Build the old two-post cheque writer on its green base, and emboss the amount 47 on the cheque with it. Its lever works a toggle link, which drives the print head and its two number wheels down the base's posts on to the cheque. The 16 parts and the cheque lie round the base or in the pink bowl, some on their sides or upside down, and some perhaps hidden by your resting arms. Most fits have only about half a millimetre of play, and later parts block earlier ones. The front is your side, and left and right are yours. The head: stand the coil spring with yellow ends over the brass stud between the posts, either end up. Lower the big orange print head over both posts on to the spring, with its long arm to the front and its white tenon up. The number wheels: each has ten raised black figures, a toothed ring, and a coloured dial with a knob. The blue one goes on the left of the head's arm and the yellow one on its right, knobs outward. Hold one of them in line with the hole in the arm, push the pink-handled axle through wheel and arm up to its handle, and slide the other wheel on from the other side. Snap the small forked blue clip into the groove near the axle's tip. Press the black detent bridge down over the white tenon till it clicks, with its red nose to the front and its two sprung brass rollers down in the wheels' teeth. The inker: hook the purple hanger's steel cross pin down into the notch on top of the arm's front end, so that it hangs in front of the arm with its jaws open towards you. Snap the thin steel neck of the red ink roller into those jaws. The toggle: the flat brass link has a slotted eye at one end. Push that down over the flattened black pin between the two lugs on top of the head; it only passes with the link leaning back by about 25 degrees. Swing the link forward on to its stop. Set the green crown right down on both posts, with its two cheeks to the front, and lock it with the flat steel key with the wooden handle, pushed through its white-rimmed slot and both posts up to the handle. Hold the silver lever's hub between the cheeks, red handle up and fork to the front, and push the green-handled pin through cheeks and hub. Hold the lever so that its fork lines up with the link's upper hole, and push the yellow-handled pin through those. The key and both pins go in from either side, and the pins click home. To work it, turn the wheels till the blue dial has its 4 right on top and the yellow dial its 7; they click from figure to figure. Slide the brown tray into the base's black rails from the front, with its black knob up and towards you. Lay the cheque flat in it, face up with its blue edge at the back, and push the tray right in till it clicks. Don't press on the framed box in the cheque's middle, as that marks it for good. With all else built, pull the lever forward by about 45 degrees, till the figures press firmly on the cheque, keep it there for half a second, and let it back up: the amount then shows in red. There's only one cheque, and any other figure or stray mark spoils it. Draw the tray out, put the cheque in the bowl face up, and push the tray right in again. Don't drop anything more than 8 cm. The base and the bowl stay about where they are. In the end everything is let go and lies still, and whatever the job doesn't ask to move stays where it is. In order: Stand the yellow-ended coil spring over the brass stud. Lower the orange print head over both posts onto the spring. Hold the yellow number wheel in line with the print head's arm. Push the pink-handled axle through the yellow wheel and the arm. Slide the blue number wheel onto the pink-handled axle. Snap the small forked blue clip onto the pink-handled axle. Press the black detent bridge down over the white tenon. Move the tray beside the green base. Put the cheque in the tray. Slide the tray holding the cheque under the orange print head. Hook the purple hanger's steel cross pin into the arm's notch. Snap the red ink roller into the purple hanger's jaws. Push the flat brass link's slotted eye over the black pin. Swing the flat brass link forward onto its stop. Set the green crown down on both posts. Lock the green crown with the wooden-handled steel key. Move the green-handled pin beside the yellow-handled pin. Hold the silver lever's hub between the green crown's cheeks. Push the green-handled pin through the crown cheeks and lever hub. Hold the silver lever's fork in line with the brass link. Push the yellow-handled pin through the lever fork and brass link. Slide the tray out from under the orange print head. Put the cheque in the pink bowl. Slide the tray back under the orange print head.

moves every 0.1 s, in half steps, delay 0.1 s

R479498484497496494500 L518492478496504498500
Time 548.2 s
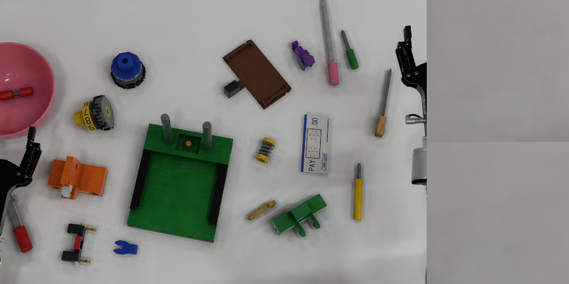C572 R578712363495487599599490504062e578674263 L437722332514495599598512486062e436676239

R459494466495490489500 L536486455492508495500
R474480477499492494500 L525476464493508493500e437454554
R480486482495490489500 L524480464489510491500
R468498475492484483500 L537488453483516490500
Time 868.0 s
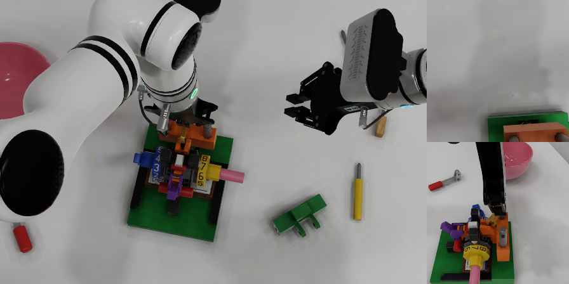C572 R530716336437577511517500599014e605628286 L496723333504600508598497478006e468614287

L498506498
L496510496
L496512496
L498510496
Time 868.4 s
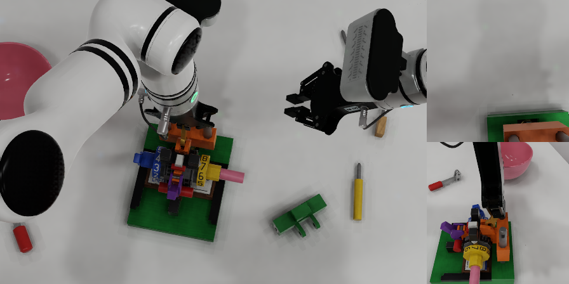C572 R530716336437577511517500599014e605628286 L496725333505600508598497478006e468614287

L498512496
L498510498
L500500500
L500500500
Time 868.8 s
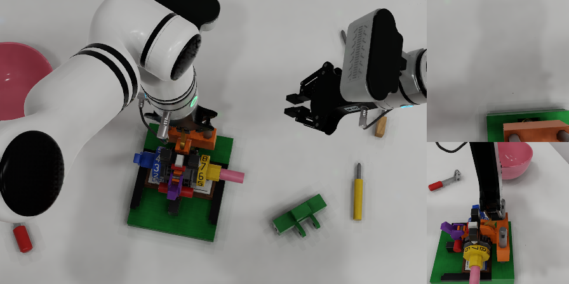C572 R530716336437577511517500599014e605628286 L496726332505600508598497479006e467615287

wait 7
L500500500502498498496
hold
L500500502
hold
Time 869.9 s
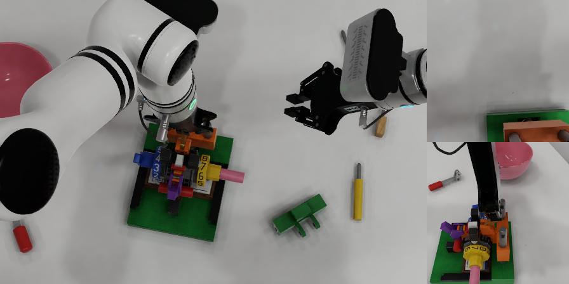C572 R530716336437577511517500599013e605628286 L496726332505599509598497479006e467614287

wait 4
L500500500500500500509
hold
L500498496
L499496490
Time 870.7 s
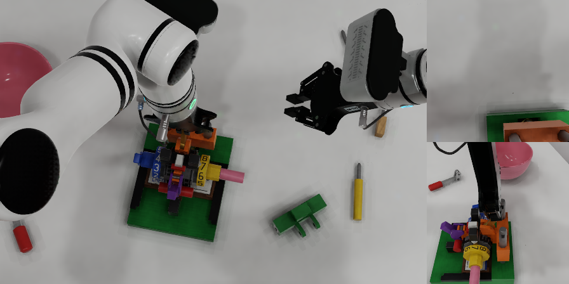C572 R530716336437577511517500599013e605628286 L496726332505599509598497479006e467614287

L497494488
L497496486
L498498484
L498498484
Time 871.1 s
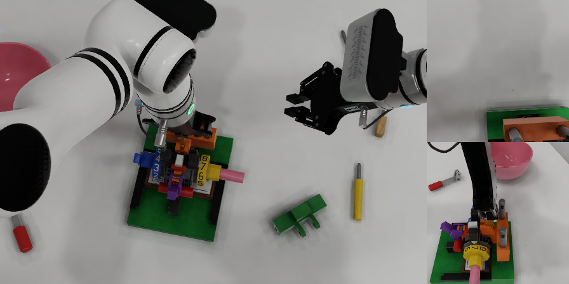C572 R530716336437577511517500599013e605628286 L495726330505599510598497479006e466611287

L498500484
L498502484
L498502484
L498504482
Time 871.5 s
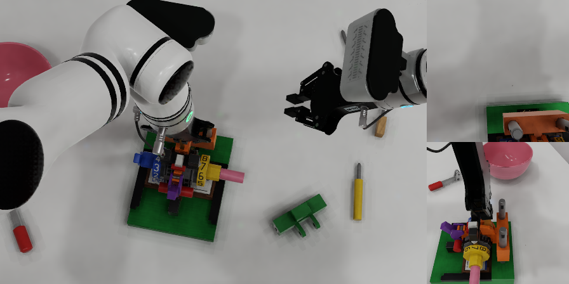C572 R530716336437577511517500599013e605628286 L495726328505599510598497479006e465609287

L496506480
L496508482
L497504488
L499502492
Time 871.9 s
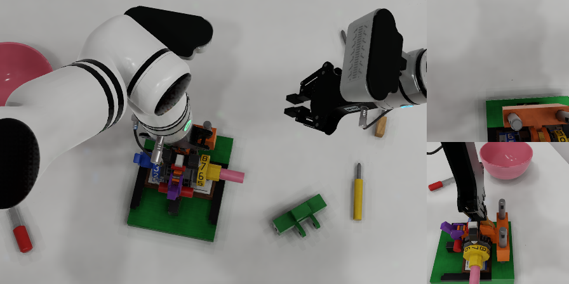C572 R530716336437577511517500599013e605628286 L495726326505599510598497479006e465607287

L499502492
L499502492
L499502492
L499502494
L499502494
L499502494
L501502494
L501502494
L499502494
L500500498
L500500500500500500500
L501502494
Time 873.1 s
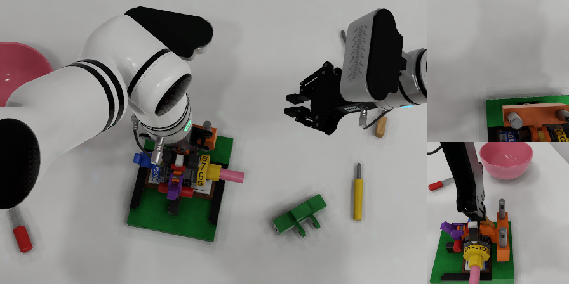C572 R530716336437577511517500599013e605628286 L495726326505599510598497479006e465607287

L499504488
L497504488
L499504490
L499502494
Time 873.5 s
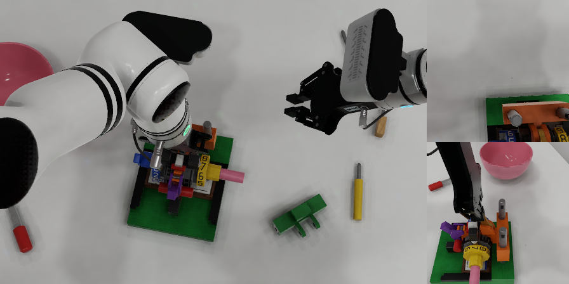C572 R530716336437577511517500599013e605628286 L494727325505599511598497479006e465606287

L500502496
L500502496
L500502496
L500502496
L500502496
L500502496
L500500498500500500490
L500498500
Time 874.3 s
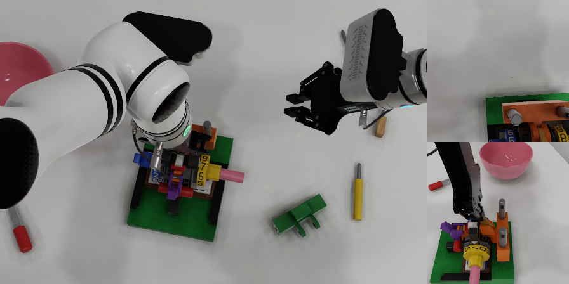C572 R530716336437577511517500599013e605628286 L494727325505599511598497479006e465607287

L500500500500500500514
L500500500500500500506
hold
hold
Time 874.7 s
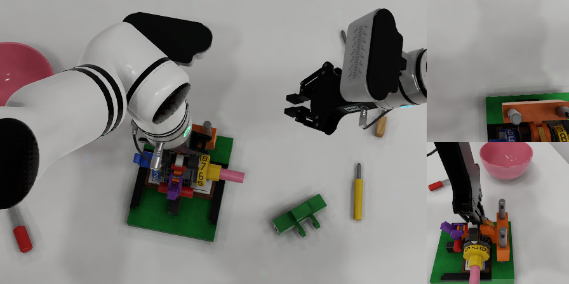C572 R530716336437577511517500599013e605628286 L494727325505599511598497479013e465607287

hold
hold
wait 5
R516522483503490492521
R531542467505482486521
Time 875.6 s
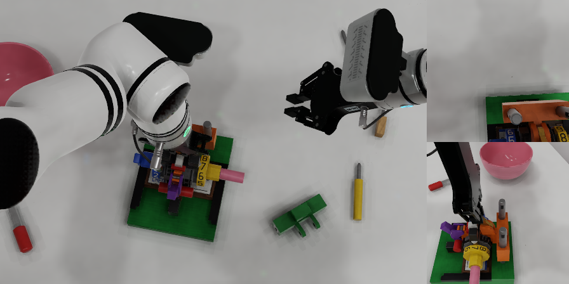C572 R530717336437577510516499599017e605628286 L494727325505599511598497479012e465607287

R534546463503482486514
R529540469502478484500
R527538470504472480500
R520530476504468478500
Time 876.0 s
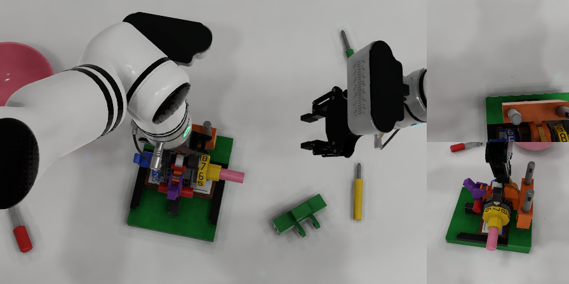C572 R537725329446584504500495600033e604629286 L494727325505599511598497479012e465606287

R518524478504468478500
R516522481504468480500
R518524482504468480500
R520528478502468480500
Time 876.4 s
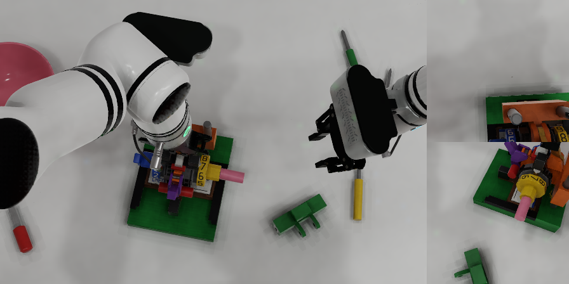C572 R541731324459591495476494597033e598628290 L494727325505599511598497479012e465606287

R523532474502468480500
R514520483501480488500
R509516487501488494500
R515520485501490494500
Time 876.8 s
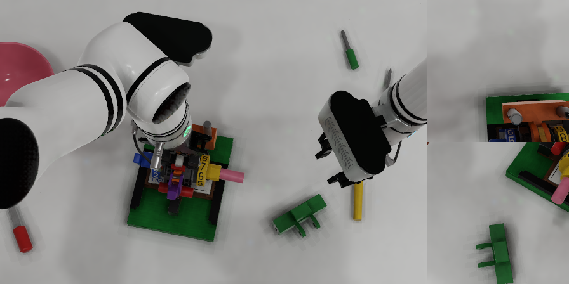C572 R545736321470595490459497591033e594628292 L494727325505599511598497479012e465606287

R518522484501490494500
R511518485498492496500
R509516487498494496500
R509514489500494496500
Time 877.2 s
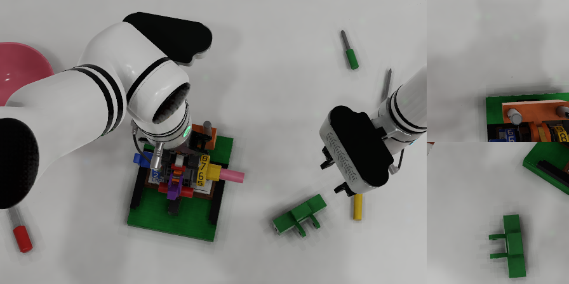C572 R548740318474596488454498589033e593629292 L494727325505599511598497479012e465606287

R509512491500494496500
R509512491
R509512491500496498500
R509510493
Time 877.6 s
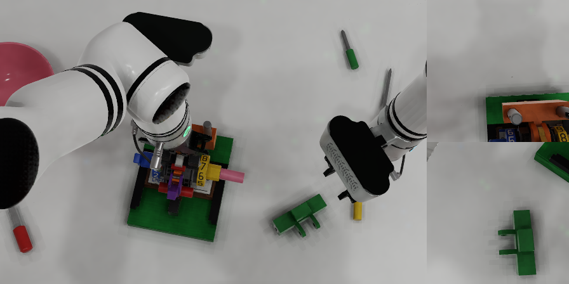C572 R549742316477597488451499587033e593630292 L494727325505599511598497479012e465606287

R505504494
hold
hold
hold
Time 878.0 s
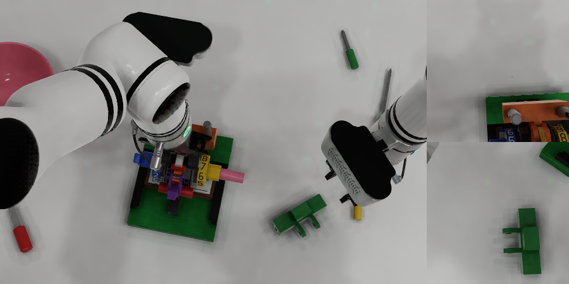C572 R550743315477597487450499587034e593630292 L494727325505599511598497479012e465606287

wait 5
R485516491504498500500
R471528483510498503500
R468528479510498505500
R481518488506500503500
R488516495
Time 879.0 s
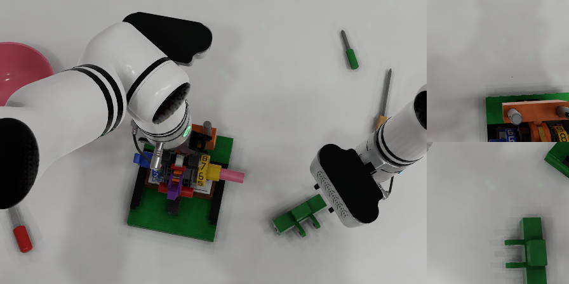C572 R546747313476597493449494586033e594631291 L494727325505599511598497479012e465606287

R488520495
R488520495502500502500
R490516495
R491514493
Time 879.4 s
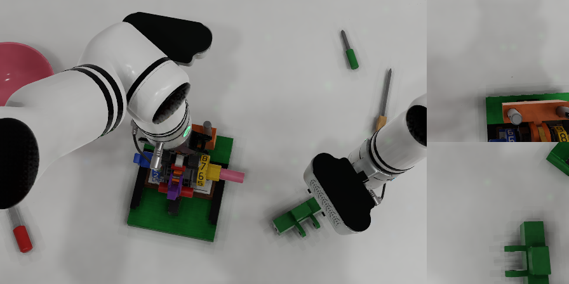C572 R544751312475597494449492586033e593633291 L494727325505599511598497479012e465606287

R492510495
R494512497
R496514500
R494514497
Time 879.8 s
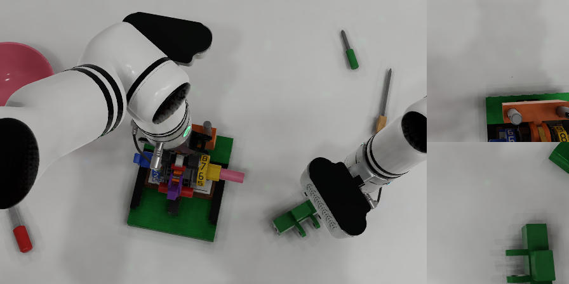C572 R543753312475597495449492586034e592635291 L494727325505599511598497479012e465606287

R494508497500500500467
R496502498500500500467
R496500498500500500479
R498500498500500500480
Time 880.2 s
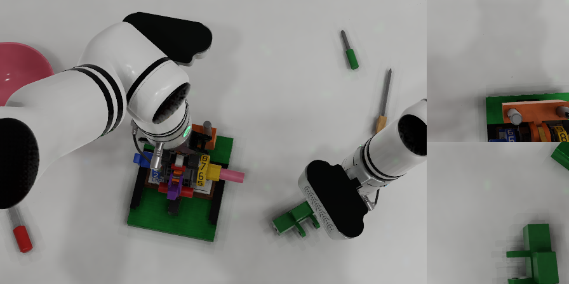C572 R543754312475597495449492586022e591636291 L494727325505599511598497479012e465606287

R498500500500500500480
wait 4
L496476496500500498500
L495454489
L486458475509500487500
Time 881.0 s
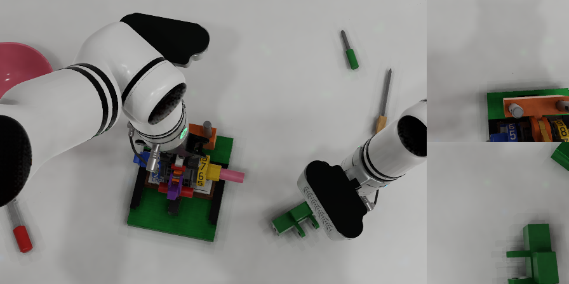C572 R543754312475597495449492586022e591636291 L493724323505599510598497479012e463603286

L476476452514502477500
L468486453510502483500
L480486462512502477500
L480488458517502469500
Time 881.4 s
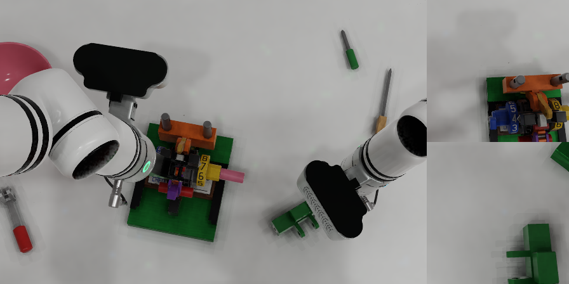C572 R543754312475597495449492586022e591636291 L489720315519597517596486477012e455592284

L474494453515502469500
L483494464517502469500
L485494470517500467500
L483496466515500467500e400554501
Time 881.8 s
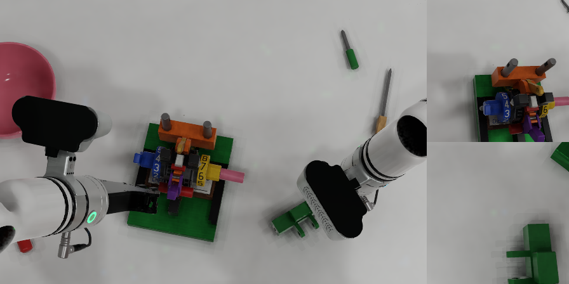C572 R543754312475597495449492586022e591636291 L485718307540587528590468471012e446592283

L481496466515500467500
L479496466515498469500
L474494455515500469500
L472494453513500471500
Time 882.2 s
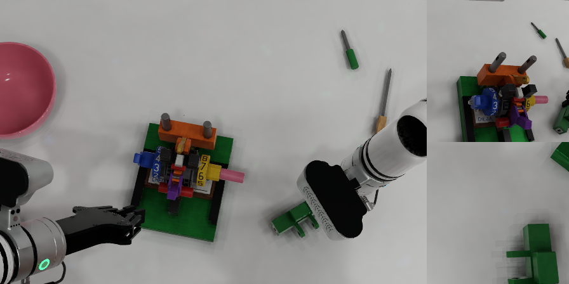C572 R543754312475597495449492586022e591636291 L482716300559572537581452465012e426605281

L475500465508500483500
L483498472505500486500
L486494477505500488500
L484500474505500490500
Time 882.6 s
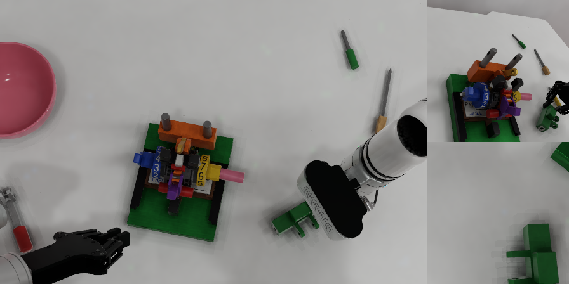C572 R543754312475597495449492586022e591636291 L478716293568561541573444461012e414615275

L490498481505500492500
L492500483503500494500
L493498485503500494500
L493498485503500494500
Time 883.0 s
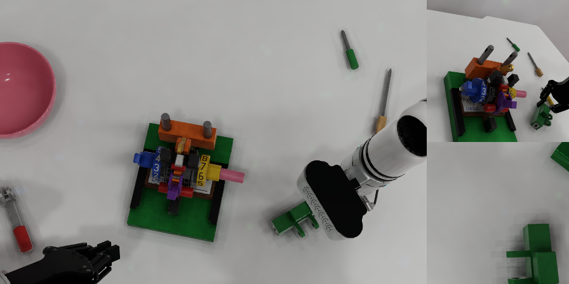C572 R543754312475597495449492586022e591636291 L475715289571556542570442459012e410619272

L493498485503500494500
L493500487503500494500
L497500490
L501500494
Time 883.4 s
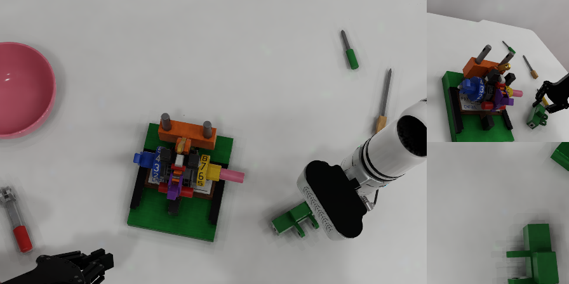C572 R543754312475597495449492586022e591636291 L474715287573553543568441458012e408622269

hold
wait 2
R500474500
R498450500
R491424515500506500490
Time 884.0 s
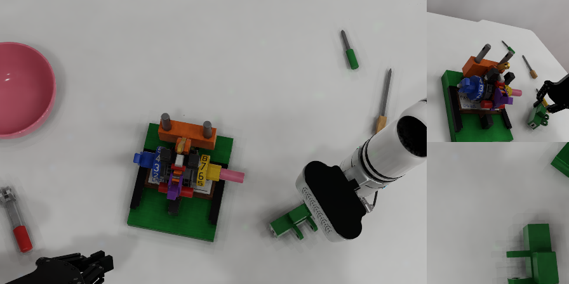C572 R542751310475597494450492586022e591633292 L474715286573553544568440458012e408622269

R482410522500512498490
R465402531500518498490
R457402534500522498490
R446416537500528500490
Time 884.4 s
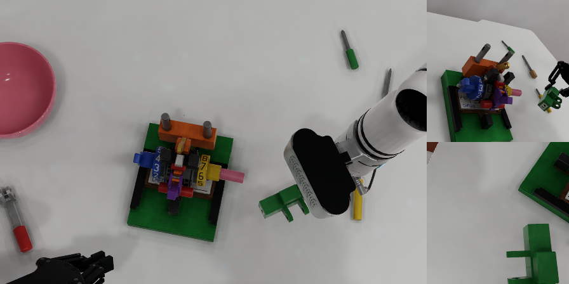C572 R536734314475597495460495592022e590621294 L474715286573553543568440458012e408622269

R440428539500532500490
R438440536498534500490
R436448538498534500490
R439458532498532500490
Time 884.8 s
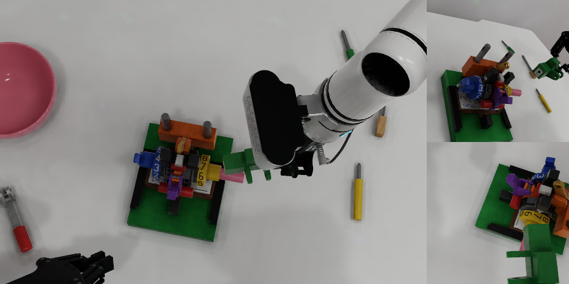C572 R524720321475597500486497599022e583611297 L474715286573553543568440458012e408622269

R439462530498530500490
R460476520498520500490
R460494520498516500490
R460506522498518500490
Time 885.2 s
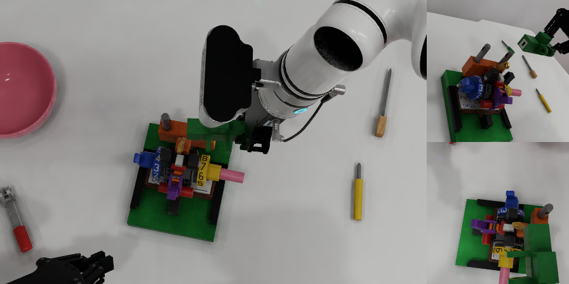C572 R514714327475597503506499600022e573608298 L474715286573553543568440458012e408622269

R456508520498514502490
R469508513498512500490
R479512508500508500490
R485518505
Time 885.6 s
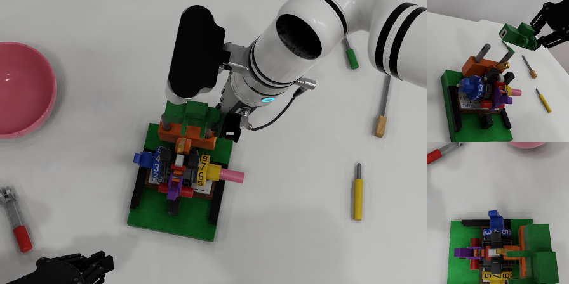C572 R506715331475597504517500599022e566611299 L474715286573553543568440458012e408622269

R491518505
R493516505500502500490
R495514506
R496514504
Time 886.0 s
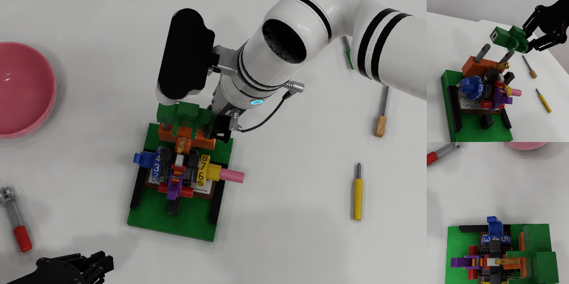C572 R504718331475597505518500598022e563614299 L474715286573553543568440458012e408622269

R496514504500502500490
R496512504
R500506504
hold
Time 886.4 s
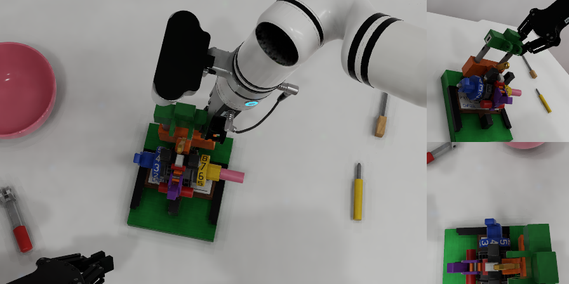C572 R503721332475597505519500598022e561616299 L474715286573553543568440458012e408622269

hold
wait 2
R502500502508502497490
R502498504515502493490
R500494504511498495490
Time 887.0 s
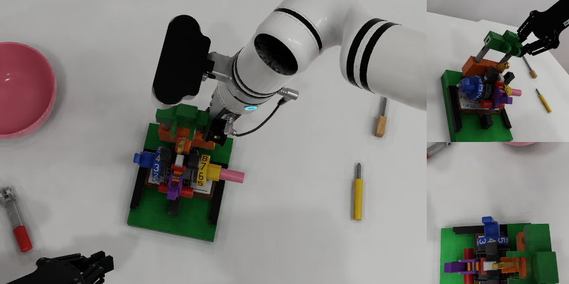C572 R504722332477597508521497598022e561615299 L474715286573553543568440458012e408622269

R497494506
R501500506
R502504504
R500508502
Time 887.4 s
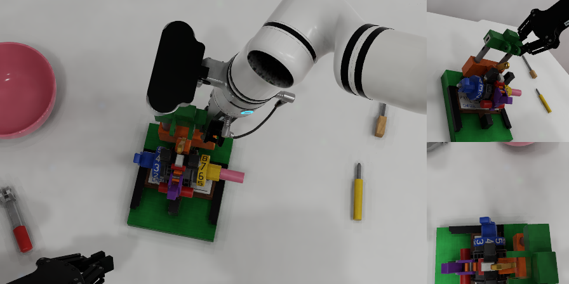C572 R503721332478597511520494598021e560613299 L474715286573553543568440458012e408622269

R500510500
R500512500
R502514500
R502514500
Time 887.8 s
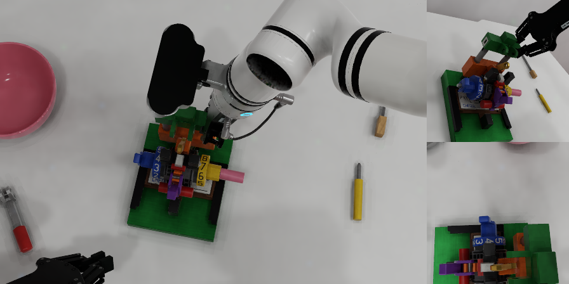C572 R503723332478597511520494598021e559614299 L474715286573553543568440458012e408622269

R502514500
R500514500
R500516500
R502512500
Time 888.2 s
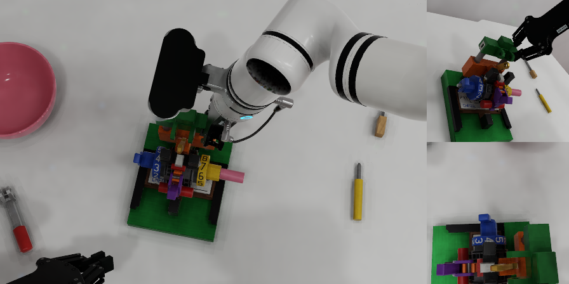C572 R503726332478597511520494598021e559616299 L474715286573553543568440458012e408622269

R502506500
R500500500
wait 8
R500500500
R498498502
R498498502500500500514
R498498500500500502512
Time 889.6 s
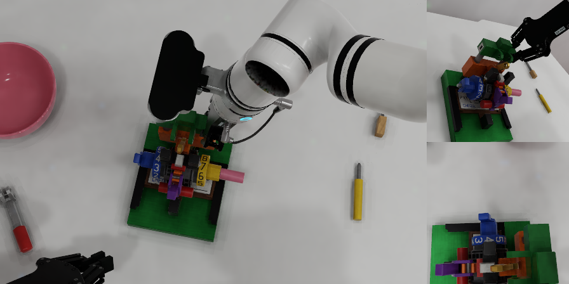C572 R503726332478597511520493598022e559617299 L474715286573553543568440458012e408622269

R498498500500500502510
hold
hold
hold
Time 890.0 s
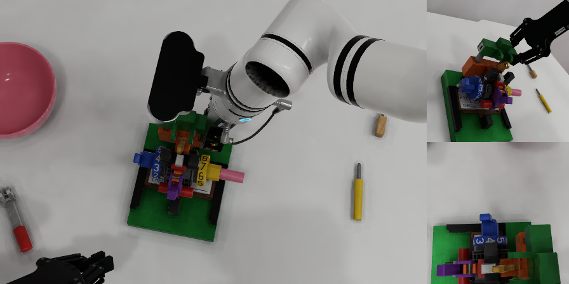C572 R503726332478597511520494598032e559616299 L474715286573553543568440458012e408622269

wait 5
R506478499
R513454495
R534460497500508498500
R555476497500514498500
R568502500498520498494
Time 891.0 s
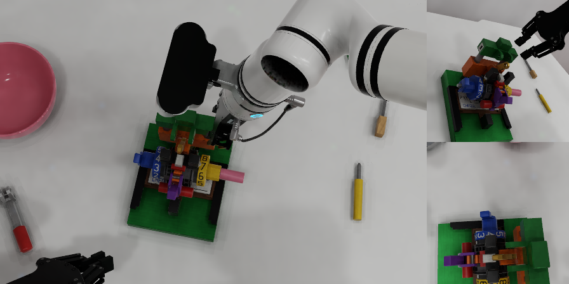C572 R508720331478597511524495597032e563611299 L474715286573553543568440458012e408622269

R568518506498524500494
R566526504498524498495
R560526502496528498500
R558524503496534498500
